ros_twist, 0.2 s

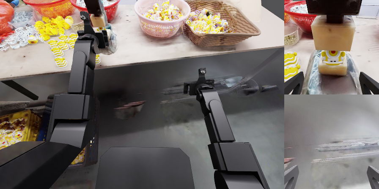R 602 -271 -82, 83 -8 -56, 1 -99 16, 99. L 756 247 102, 97 2 -26, 3 -100 0, 78. Base. Camera 218 26 442, 50 0 -86, 1 -100 1

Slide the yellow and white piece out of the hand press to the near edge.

right_twist: {linear: {x: 0.000, y: 0.000, z: 0.000}, angular: {x: 0.00, y: 0.00, z: 0.00}}
right_gripper: {position: 0.099}
left_twist: {linear: {x: 0.010, y: 0.003, z: -0.008}, angular: {x: 0.01, y: -0.01, z: 0.01}}
left_gripper: {position: 0.078}
cmd_vel: {linear: {x: 0.000, y: 0.000}, angular: {z: 0.00}}
